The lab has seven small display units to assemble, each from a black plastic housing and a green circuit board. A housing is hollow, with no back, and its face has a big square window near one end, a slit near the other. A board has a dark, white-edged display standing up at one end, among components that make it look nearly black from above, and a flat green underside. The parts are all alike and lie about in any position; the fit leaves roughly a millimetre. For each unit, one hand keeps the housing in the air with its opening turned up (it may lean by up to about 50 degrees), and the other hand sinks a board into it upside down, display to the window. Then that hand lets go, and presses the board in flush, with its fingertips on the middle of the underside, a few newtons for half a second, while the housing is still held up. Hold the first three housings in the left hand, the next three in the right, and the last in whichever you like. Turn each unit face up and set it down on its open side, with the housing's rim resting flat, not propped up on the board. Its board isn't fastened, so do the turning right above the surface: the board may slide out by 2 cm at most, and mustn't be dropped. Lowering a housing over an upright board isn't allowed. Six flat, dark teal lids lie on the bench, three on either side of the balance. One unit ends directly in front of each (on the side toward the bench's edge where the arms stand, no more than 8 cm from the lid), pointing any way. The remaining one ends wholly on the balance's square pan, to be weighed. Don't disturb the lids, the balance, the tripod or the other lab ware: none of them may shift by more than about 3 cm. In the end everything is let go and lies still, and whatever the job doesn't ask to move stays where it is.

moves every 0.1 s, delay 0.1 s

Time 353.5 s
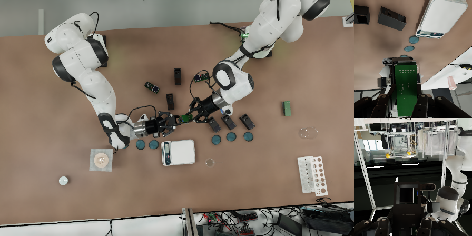C583 R507812281594472520479499598041e407739334 L518805282429560464537488408034e618712388

L496493504
L497494504
L500496503
L501499502
L502501501
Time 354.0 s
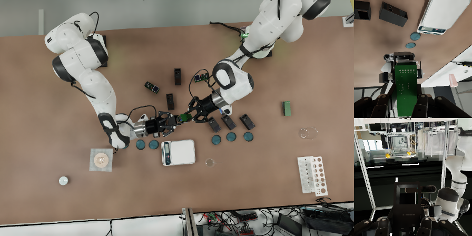C583 R507812281594472520478499598041e407739334 L516802283427559464536489407034e618712388

L502502501
L502502501
L502502501
L502502501
L502502501
L502502501
L501501501
hold
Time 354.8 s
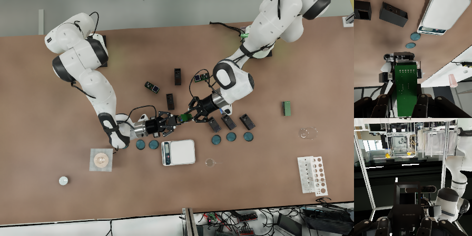C583 R507812281594472521478499598041e407739334 L516803283428559464537489408034e619711389

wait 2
L500500501
L499501501
L498502500
L497503500
L496504500
L496504500
L495505500
L494506500
L494506499
L494506499
L495506499
L495506499
L495507500
L495507501
L496506500
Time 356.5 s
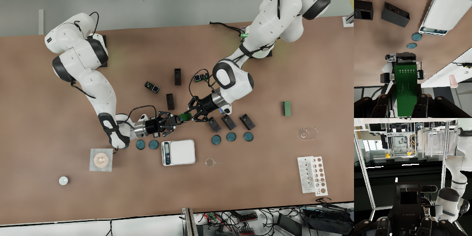C583 R507812281594472521478500598041e407739334 L516803284427559465537490408035e618711389

L496505499
L497505499
L497505499
L497505499
L497504498
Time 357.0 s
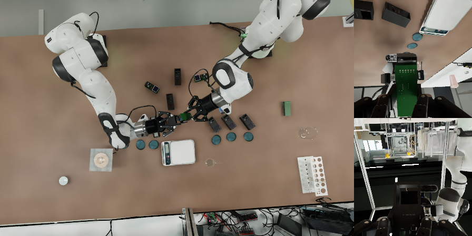C583 R507812281594472521478500598041e407739334 L515804285427559465537490407035e618712388

L497503498
L497502498
L497500498
R500499498 L497499498
R500499498 L498499498
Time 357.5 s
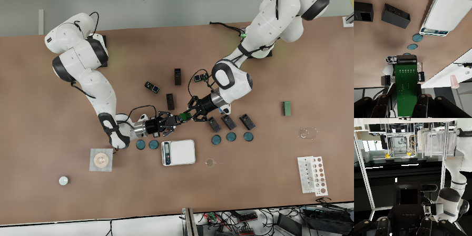C583 R507812281594472521478500598041e407739334 L515805285427559465536489407035e618712388

L498499498
L499499499
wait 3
L500499500500501500490
L499500500501502501490
L499500499502503501490
L499500499502504501490
L499500499503504501490
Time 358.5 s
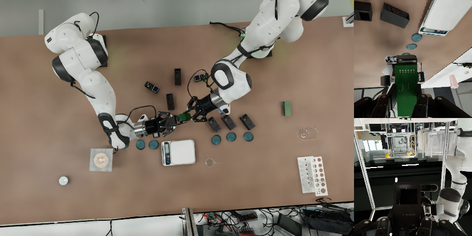C583 R507812281594472521478500598041e407739334 L515805284428559465536489407034e617712388

L499500499503504501490
L499501500502503501490
L499501500502502501490
hold
hold
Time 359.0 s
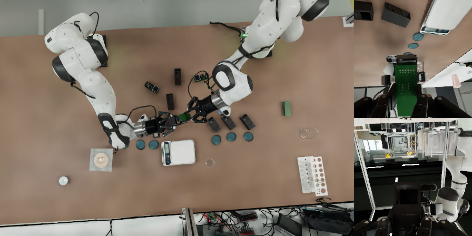C583 R507812281594472521479500598041e407739334 L515805284426559467534490407034e617712387

hold
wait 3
L498501500
L498502500501501500490
L497503499
L497503499501502500490
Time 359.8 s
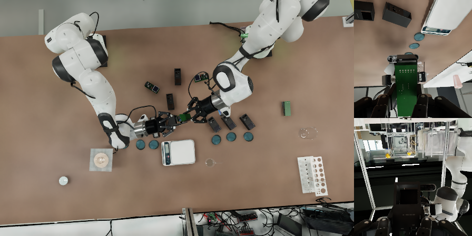C583 R507812281594472521479500598041e407739334 L515805284426559468533492406034e617712387

L496503499501503500490
L496504499501503500490
L495504499501503500490
L495504499
R501499501 L495504499
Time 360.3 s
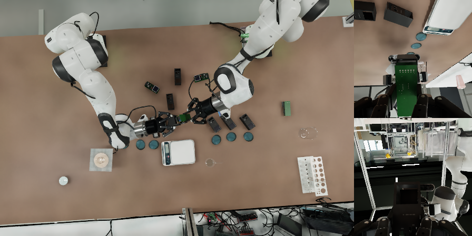C583 R507812281594472520479500598041e407739334 L514806283425559471531493405034e617712386

R501498501 L496503500
R501498502 L496503500
R502498502 L497503500
R502498502 L497503500
R502498502 L497503500
R502498502 L497503500
R502498502 L497503500
R502498502 L498502501
R502498502 L498501501
R502498502 L499500502500500498490
R502498502 L500499502499499498490
R502498502 L500498502
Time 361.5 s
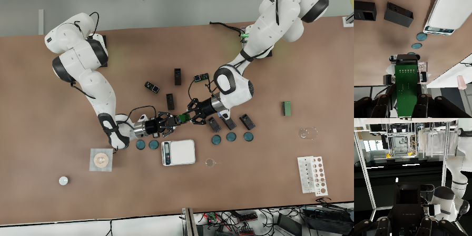C583 R507812281594472520479499598041e407739334 L514806283425560472531494405034e617712386

R502498502 L501498503499498498490
R502498502 L502497503498497497490
R502498502 L502496503498497497490
R501498502 L502496504498497497490
R502498502 L503496504498497498490
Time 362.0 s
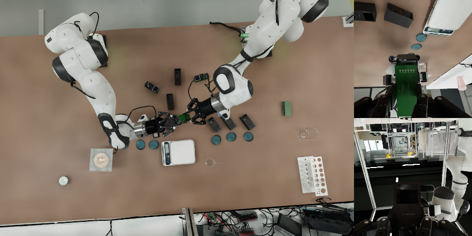C583 R507812280594472520479499598041e407739334 L514806283426561472531493405034e617712386

R501498502 L503496504498497498490
R501498502 L503496504498497498490
R501498502 L503497504498498499490
R501498503 L503497504
R501498503 L503497504
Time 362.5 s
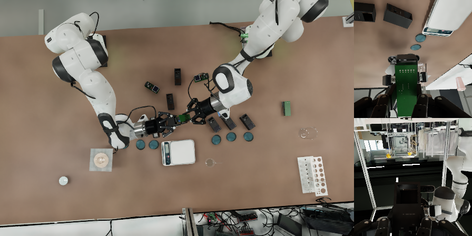C583 R507812280594472520479499598041e407739334 L514806283426561471531493405034e617712386

R501498503 L503497504
R501498503 L503497504
R501498503 L503497504
R501498503 L503497504
R501498503 L503497504
R501498502 L503497504
R501498502 L503497504
R501498502 L503497504
R501498502 L503497504
R501498502 L502497504499498498490
R501498502 L501498503499498497490
R501498502 L500498503500498497490
R501498502 L499499502500499497490
R501498502 L499500502
R501498502 L499501502499500498490
R501498502 L498502501499501499490
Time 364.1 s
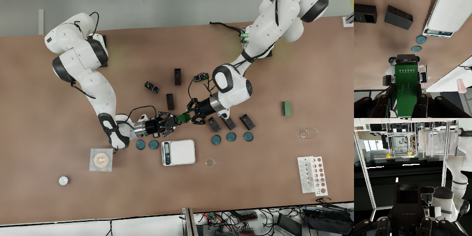C583 R507812281594472520479499598041e407739334 L514805283428563472531493405034e617712386

R501498502 L497502501500502499490
R501498502 L497503501
R501498501 L497503500
L497503500
L498503500
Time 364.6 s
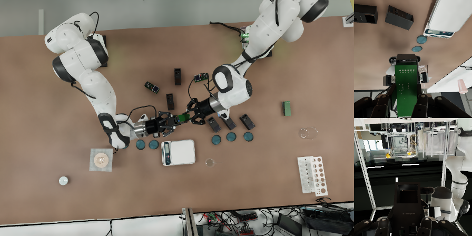C583 R507812281594472520479499598041e407739334 L513805283428563473530494405034e616712386

L498503500
L498503500
L498503500
L498503500
L498503500
L498503500
L499502501500500498490
L499501501
L500500501499499497490
L500499501499499496490
L501498502499498495490
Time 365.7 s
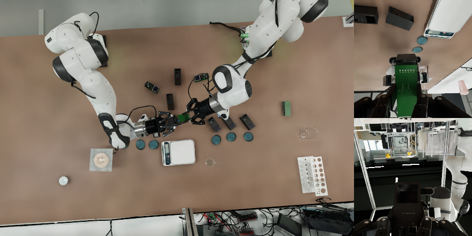C583 R508812281594472520479499598041e407739334 L513805283428564473530494405034e616713386

L501497502499498495490
L502497502498497495490
L503497502497497496490
L503497503497497496490
L504497503497497497490
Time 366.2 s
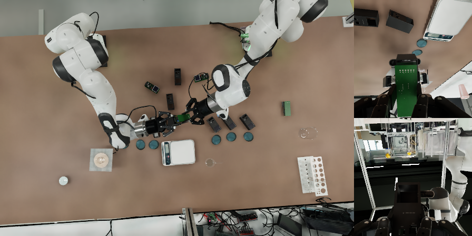C583 R508812281594472520479500598041e407739334 L513805283432568473530493405034e616713386

L504497503498497498490
L504498503498497498490
L504498504498498499490
L504498503498498499490
L504498503498498499490
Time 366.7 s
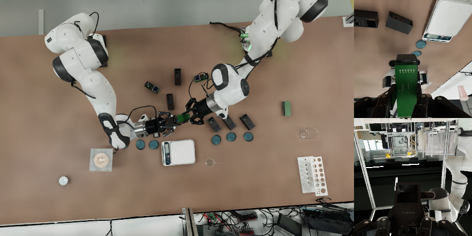C583 R508812281594472520479500598041e407739334 L513804283433569473531493405034e616713386

L504498503498498499490
L504498503497498499490
L504498503497498499490
L504498503497498499490
L504498503497498499490
L504498504498498500490
L504498504498498500490
L504498504498498500490
L504498504498498500490
L504499503498499499490
L503499503499499498490
L502499503499499497490
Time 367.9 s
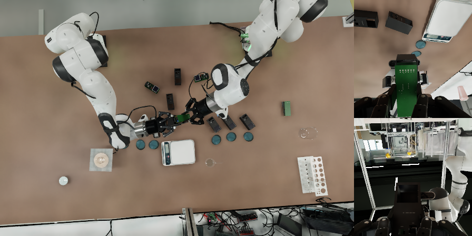C583 R508812281594472520479500598041e407739334 L513804283433570473531492405034e616713386

L502500502500500496490
L501500502500501496490
L500500502500501497490
L499501501501502497490
L499501501501502497490
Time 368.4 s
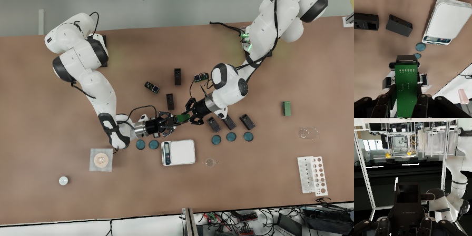C583 R508812281594472520479500598041e407739334 L513804283436572473531492405035e616713386

L498502501501502497490
L498502500500502497490
L497503501
L497503501
L497503501
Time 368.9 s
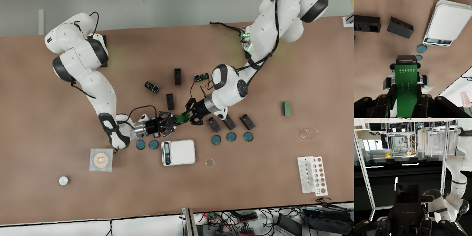C583 R508812281594472521478500598041e407739334 L513804283438574475529493405035e616713386

L497503501
L497503501
L497503501
L497503501
L497503501
L498502501
L499502501499500498490
L499501502498499498490
L500500502498499498490
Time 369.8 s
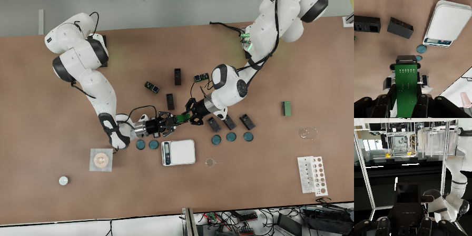C583 R508812281594472521479500598041e407739334 L513804283438575475529493405035e616713386

L501499503497498498490
L501498503497498499490
L501498503497498499490
L502498503497498499490
L502498503497498500490
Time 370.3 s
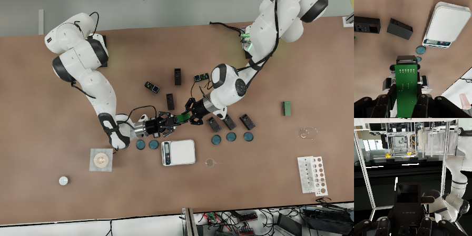C583 R508812281594472520479500598041e407739334 L513803283440576475530492405035e616713386

L502499504497498500490
L502499504497499500490
L502499504497499500490
L502499504497499500490
L502499504497499500490
L502499504497499500490
L502499504497499500490
L502499504497499500490
L502499504497499500490
L502499504497499500490
L502499504497499500490
L502499504497499500490
L502499504497499500490
L502500503
L502501503
L501502503
L501503503498499500490
L501503503498500500490
L500504502498501500490
L500505502499502500490
L499506501
L499506501500503501490
L498506501
L498506501
L498506500
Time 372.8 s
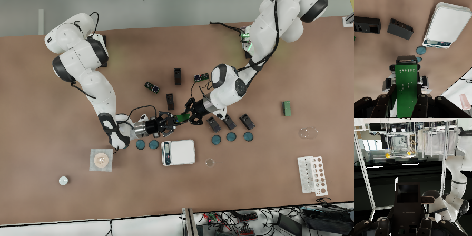C583 R508812281594472521478500598041e407739334 L513804283440576475530493405034e616713386

L498505500
L498505500
L498505500
L498505500
L498505500
L499505500
L499504500
L499504500500502499490
L499504500500502498490
L499504500500502497490
L499503500501502495490
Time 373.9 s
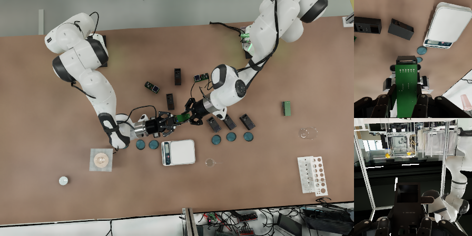C583 R508812281594472521478499598041e407739334 L513804283440576476530493405034e616713386

L499503501501502495490
L499503501501502494490
L499503501501502495490
L500503501501502496490
L500503501
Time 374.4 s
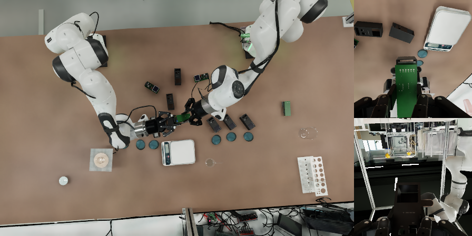C583 R508812281594472521478500598041e407739334 L513803283444580478528494404034e616713385

L501502501
L502501502
L503501502
L504500502499501500490
L505498502
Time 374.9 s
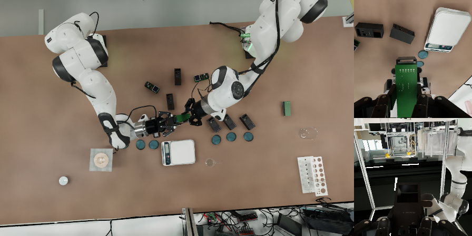C583 R508811281594472521478500598041e407739334 L513803283444580479528494404034e616713385

L505497502
L507494502
L508492503
L509491503500502501490
L510489503
R499503500 L510488503
R498503499 L510488502
R498504499 L509488502
R498504499 L509488501
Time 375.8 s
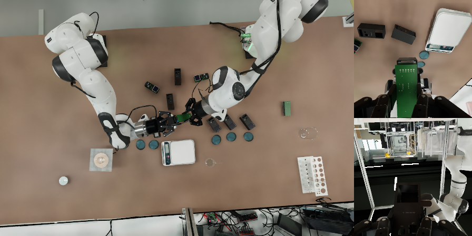C583 R508811281593471521478500598041e407739334 L513802283444581481527496404034e616713385

R498504499 L509488501
R498504499 L509488501
R498504499 L509487501
R498504500 L508489502
R499503500 L507493502
R500502501 L505498503
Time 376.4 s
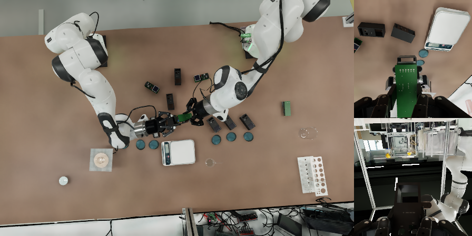C583 R507811281594472520479500598041e407739334 L514799283443580480527495404034e618712386

L504503503
L502504502
L500503500
L499501499
L498500498
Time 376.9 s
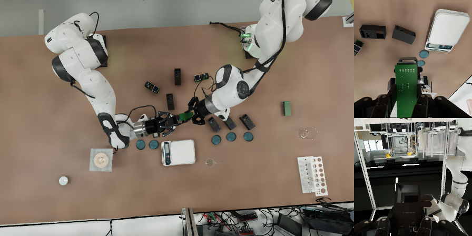C583 R507811281594472520479499598041e407739334 L516799284443580481525495403034e619712387

L498499498
L498499498
L498499498
L498499498
L498500498
L498500499
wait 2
